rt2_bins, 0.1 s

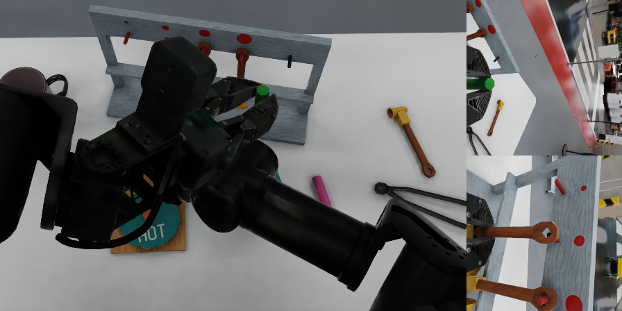R 619 90 109, 85 12 -52, 11 -99 -4, 13. L 451 -54 359, 64 -62 -45, -69 -72 0, 15. Camera 147 2 865, 41 -4 -91, -2 -100 3

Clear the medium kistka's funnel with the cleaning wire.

0 130 128 128 128 128 128 255 128 128 128 128 128 128 255
